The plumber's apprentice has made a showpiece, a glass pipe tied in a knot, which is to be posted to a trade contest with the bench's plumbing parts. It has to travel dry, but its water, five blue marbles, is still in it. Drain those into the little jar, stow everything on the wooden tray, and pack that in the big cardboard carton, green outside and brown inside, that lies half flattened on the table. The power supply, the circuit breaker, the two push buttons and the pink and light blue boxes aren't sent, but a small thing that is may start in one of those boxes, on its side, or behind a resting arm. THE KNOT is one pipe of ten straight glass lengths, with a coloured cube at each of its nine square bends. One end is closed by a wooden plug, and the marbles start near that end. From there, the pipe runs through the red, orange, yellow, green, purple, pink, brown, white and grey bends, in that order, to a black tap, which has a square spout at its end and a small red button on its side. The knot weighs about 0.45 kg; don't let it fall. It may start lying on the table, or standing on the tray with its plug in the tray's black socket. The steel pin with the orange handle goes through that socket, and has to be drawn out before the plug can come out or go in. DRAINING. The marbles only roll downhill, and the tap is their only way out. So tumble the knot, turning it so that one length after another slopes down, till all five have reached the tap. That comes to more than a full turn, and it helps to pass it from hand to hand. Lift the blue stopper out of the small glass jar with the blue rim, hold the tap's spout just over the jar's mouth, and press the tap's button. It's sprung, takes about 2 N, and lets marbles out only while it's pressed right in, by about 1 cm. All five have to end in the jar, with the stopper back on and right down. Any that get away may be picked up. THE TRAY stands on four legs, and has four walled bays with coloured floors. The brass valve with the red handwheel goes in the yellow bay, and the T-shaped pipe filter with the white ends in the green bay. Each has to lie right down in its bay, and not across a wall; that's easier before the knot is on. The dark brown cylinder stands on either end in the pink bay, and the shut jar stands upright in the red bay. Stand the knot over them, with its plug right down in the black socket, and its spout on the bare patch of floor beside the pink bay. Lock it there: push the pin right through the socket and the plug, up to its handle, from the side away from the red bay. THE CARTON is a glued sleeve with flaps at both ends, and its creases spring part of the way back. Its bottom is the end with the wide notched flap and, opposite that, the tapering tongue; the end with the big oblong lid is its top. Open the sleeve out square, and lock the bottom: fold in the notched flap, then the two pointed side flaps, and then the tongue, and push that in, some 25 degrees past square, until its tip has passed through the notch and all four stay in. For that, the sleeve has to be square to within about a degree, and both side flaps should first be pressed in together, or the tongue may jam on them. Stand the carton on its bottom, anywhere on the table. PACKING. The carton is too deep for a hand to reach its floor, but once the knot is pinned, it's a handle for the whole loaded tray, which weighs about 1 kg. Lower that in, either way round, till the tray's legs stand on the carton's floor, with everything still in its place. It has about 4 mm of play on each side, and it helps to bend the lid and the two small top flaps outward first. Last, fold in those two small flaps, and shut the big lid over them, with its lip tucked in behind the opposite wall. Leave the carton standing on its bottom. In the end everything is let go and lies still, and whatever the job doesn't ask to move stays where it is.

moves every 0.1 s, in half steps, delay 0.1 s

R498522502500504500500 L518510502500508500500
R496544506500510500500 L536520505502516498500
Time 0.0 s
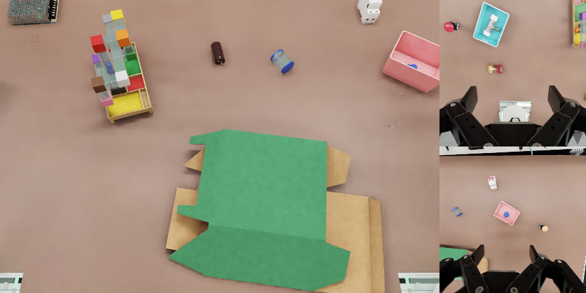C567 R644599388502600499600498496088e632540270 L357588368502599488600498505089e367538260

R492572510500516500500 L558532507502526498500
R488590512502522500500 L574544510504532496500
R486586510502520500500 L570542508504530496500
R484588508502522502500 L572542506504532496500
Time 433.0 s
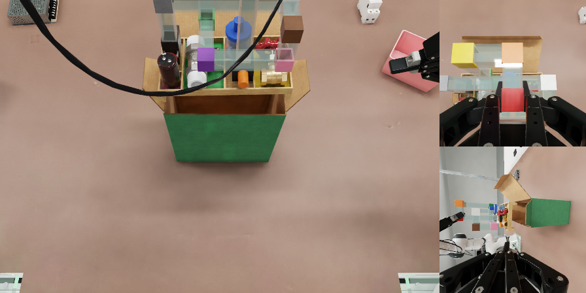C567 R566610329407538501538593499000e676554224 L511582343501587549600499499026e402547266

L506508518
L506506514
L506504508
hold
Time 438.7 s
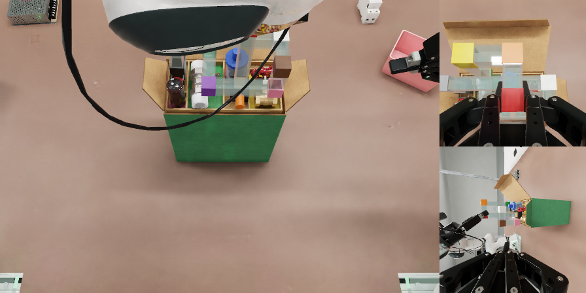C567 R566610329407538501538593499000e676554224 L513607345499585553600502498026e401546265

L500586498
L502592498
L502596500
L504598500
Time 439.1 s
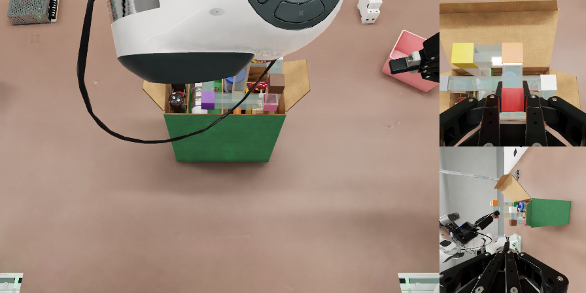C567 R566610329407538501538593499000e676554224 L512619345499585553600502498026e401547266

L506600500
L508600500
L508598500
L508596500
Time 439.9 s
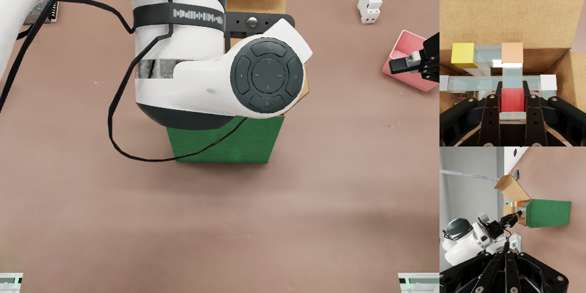C567 R566610329407538501538593499000e676554224 L512647345499585553600502497026e406550270

L506536500e510514520
L506534500e510514520
L506534500
L506528500
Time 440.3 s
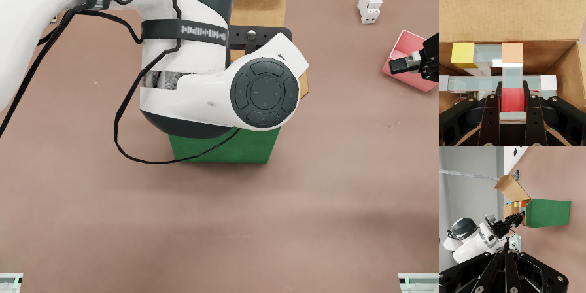C567 R566610329407538501538593499000e676554224 L512651345499584554600503497026e407552272

L504526500
L504524498
L504520498
L504520498
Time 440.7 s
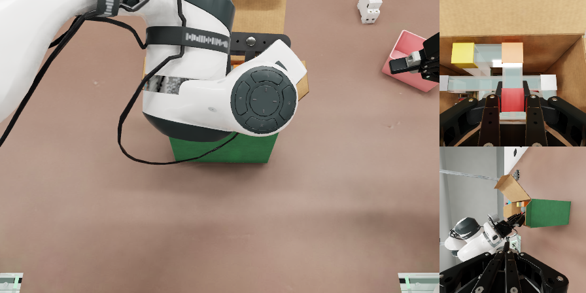C567 R566610329407538501538593499000e676554224 L512655345499584554600503497026e408553273

L504520500
L504518500
L504518500
L502518500
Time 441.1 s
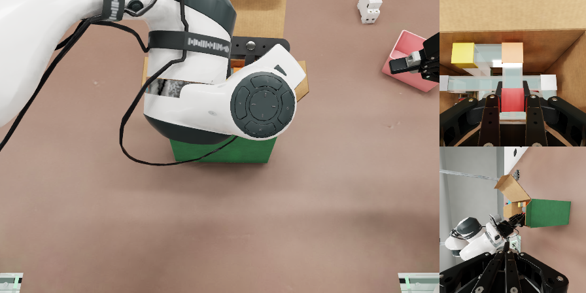C567 R566610329407538501538593499000e676554224 L512657345499584554600503497026e409553273

L502514500
L502512500
L502512500
L502512500
L502512500
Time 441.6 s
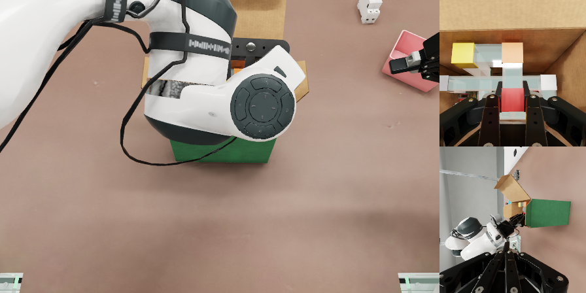C567 R566610329407538501538593499000e676554224 L512657345500584554600502497026e409553273

L502512498
L502512498
L504512498
L504510496
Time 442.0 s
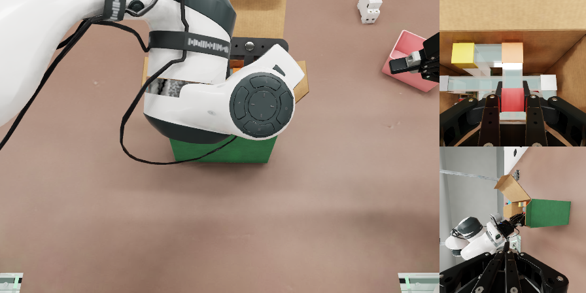C567 R566610329407538501538593499000e676554224 L512657345500584554600502498026e409554274

L504510496
L504510496
L504510496
L504510496
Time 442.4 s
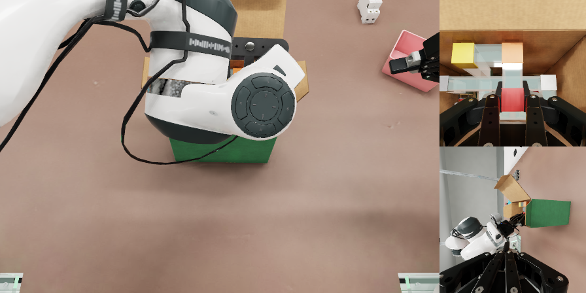C567 R566610329407538501538593499000e676554224 L512657345499584554600502499026e409554274

L502510496
L502510496
L502510496
L502508496498500500514
L502504496498500500514
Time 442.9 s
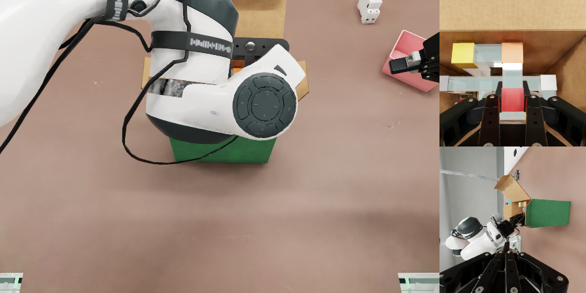C567 R566610329407538501538593499000e676554224 L512657345499584554600502499026e409554274

L502504496498500500514
L502504498498500500510
hold
L496492502
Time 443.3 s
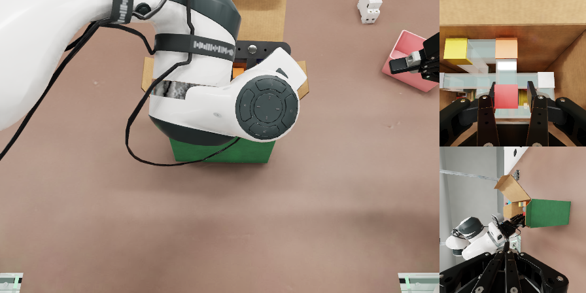C567 R566610329407538501538593499000e676554224 L513659344499585553600503498040e410555275

L496488502
L494488502
L494488502
L494488500
L494490500
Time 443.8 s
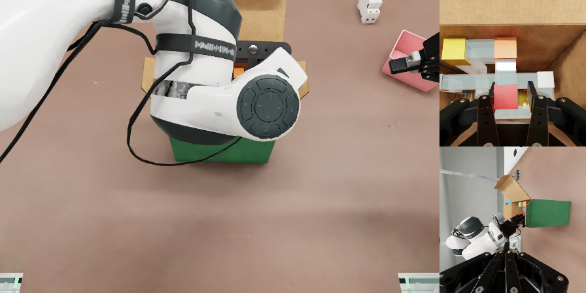C567 R566610329407538501538593499000e676554224 L513659345499585553600502498041e410555275

L492490500
L492492500
L492492498
L492496498
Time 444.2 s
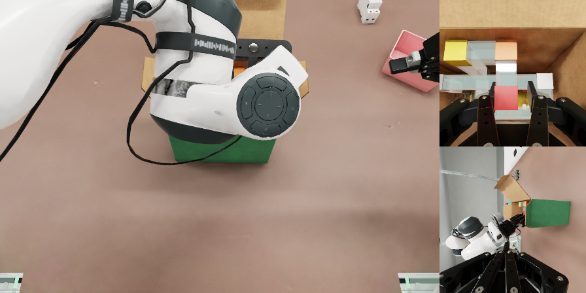C567 R566610329407538501538593499000e676554224 L513658345499585553600502499041e410555275

L492500496
L492502496
L492504494
L494504494
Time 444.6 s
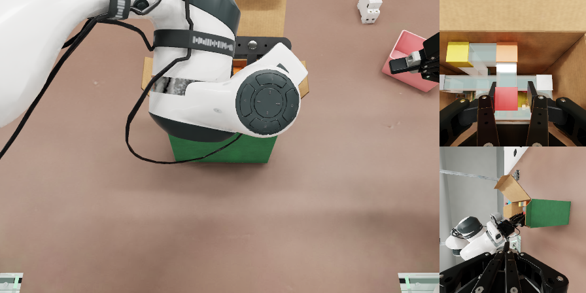C567 R566610329407538501538593499000e676554224 L513657345499585553600501499041e409554275

L494504494
L496504496
hold
hold
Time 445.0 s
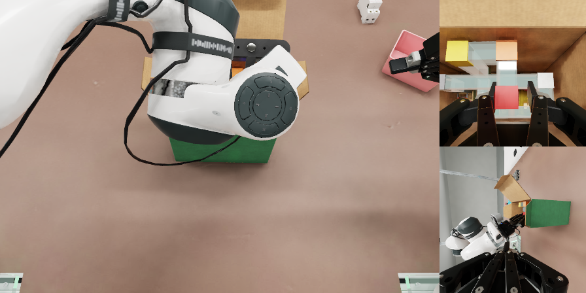C567 R566610329407538501538593499000e676554224 L512658344499585553600502499041e409554274

hold
hold
hold
hold
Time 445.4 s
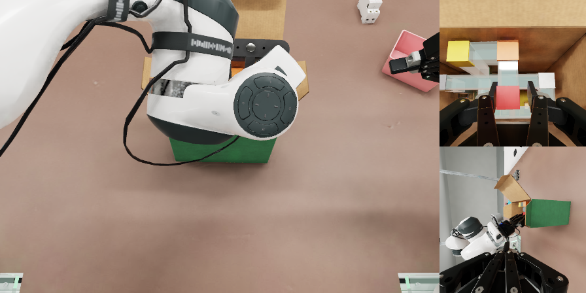C567 R566610329407538501538593499000e676554224 L512658345499585553600502499041e409554274

hold
L502492494
L502484490
L502464478
L501446468
L497428456
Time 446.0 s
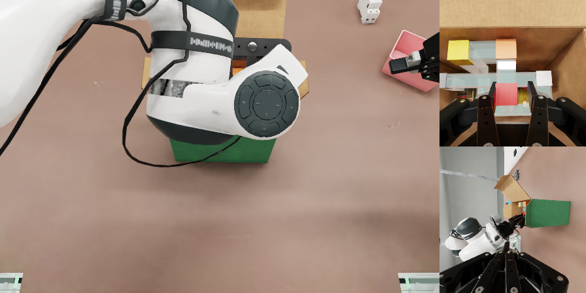C567 R566610329407538501538593499000e676554224 L513655343499585552600502498041e408553272

L495416448
L495422450
L493420450500502502500
L489422452496504506500
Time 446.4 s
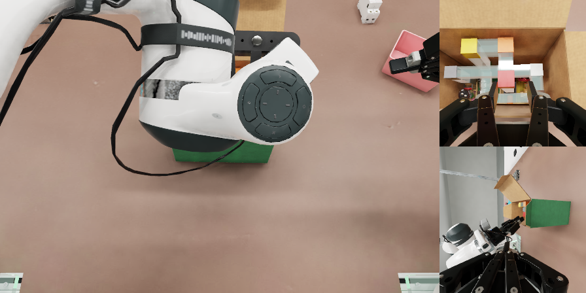C567 R566610329407538501538593499000e676554224 L514643336500585553600501498041e405549267

L489434460496504506500
L485436470488510510500
L482438478482514514500
L478442492474522519500
